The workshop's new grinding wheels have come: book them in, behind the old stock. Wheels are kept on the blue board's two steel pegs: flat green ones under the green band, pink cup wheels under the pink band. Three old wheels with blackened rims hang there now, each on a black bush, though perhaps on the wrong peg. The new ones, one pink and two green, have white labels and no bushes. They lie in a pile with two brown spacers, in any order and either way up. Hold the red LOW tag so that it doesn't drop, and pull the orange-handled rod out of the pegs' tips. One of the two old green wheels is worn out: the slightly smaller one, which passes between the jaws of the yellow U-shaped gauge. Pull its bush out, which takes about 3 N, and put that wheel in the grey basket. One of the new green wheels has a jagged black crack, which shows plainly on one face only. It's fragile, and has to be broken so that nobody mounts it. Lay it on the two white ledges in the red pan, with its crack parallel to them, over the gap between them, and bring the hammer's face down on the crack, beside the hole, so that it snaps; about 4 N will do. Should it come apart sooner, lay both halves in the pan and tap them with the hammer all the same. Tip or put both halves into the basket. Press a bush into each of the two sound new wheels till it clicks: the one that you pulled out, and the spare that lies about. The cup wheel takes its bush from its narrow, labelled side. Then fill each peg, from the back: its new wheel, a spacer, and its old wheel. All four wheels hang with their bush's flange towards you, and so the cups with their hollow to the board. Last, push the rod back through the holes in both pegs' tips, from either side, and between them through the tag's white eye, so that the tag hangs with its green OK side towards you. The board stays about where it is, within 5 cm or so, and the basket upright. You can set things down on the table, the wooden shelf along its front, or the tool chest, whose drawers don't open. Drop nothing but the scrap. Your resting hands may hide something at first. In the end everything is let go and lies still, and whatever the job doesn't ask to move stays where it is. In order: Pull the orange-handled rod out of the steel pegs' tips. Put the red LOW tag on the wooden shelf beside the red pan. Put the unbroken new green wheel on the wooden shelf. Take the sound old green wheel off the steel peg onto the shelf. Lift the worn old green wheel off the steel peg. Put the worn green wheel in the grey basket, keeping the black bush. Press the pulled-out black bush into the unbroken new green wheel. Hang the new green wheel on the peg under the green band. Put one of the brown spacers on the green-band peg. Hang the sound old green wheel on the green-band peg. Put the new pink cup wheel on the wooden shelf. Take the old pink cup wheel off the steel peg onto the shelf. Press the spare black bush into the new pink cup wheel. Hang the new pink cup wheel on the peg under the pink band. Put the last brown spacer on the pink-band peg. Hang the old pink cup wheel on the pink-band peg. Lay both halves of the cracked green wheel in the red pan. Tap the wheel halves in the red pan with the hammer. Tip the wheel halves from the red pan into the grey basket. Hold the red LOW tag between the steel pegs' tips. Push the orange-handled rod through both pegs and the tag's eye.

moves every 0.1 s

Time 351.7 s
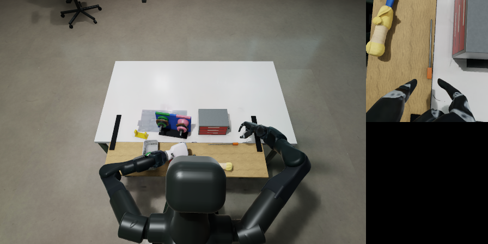C558 R581782405463592490495508600033e614708331 L497798382496585552598494517016e410759335

L500510499
L500510499
L499509499e500499501
L499509499e500498501
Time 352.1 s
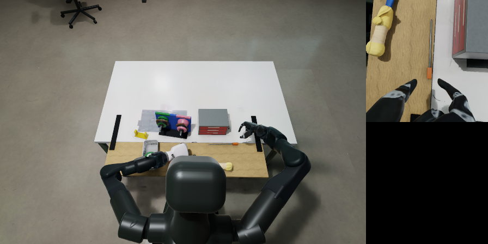C558 R581782405463592490495508600033e614708331 L498802382497586552598493517016e411760334

L499509499
L499506500
L498503501500499500524
L499502500499499500524
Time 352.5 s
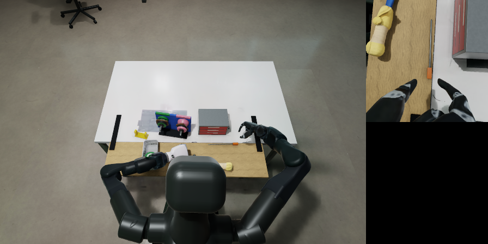C558 R581782405463592490495508600033e614708331 L497803382496586551598494518022e411760335

L499501499500500500512
hold
L499502499
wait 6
L500496500
L500491500
L500484500499499499505
